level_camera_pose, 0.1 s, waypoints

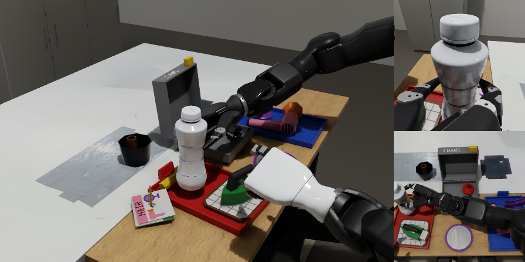R -8 449 769, -34 29 -90, -94 -1 35, 50, tips 22 58 204, 18 129 203, 3 68 134, -20 76 137, -43 84 138. L 137 434 673, -12 36 93, -80 -59 13, 57, tips 5 76 186, 9 154 181, 20 97 133, 42 104 129, 65 111 125. Camera 578, 0 48 88, 100 -1 0
R498612442466529410406499535050t500500500i500500500m500500500r500500500l500500500 L534609418488536593420441513057t500500500i500500500m500500500r500500500l500500500

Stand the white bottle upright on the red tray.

R498612442466529410406499535041t500499500 L534610414488535593419442512062t500501500i500499500
